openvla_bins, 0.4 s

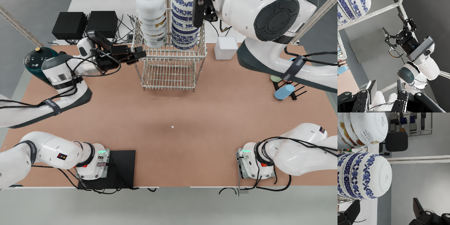R 132 -435 462, -19 -76 62, -5 -62 -78, 89. L -104 -232 504, 98 -15 -16, -15 7 -99, 39. Camera 936, -2 -36 -93

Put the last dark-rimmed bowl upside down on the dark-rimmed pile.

159 140 115 128 128 128 255 128 128 128 128 128 128 113
